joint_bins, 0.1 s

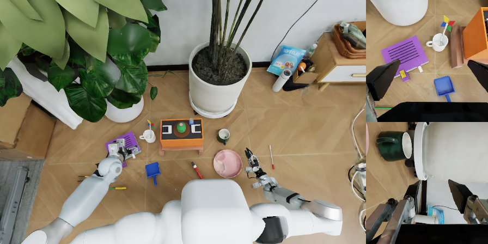R joints -61 27 -35 78 -30 -4 56, 407 -356 204, 94 31 -15, 14 4 99, 44. L joints -15 10 66 -127 -103 28 -30, 422 383 391, 61 -1 -79, -2 -100 0, 100. Camera 44 59 1506, 41 0 -91, -5 -100 -2

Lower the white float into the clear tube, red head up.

124 126 129 132 140 131 125 111 128 128 128 128 128 128 128 255
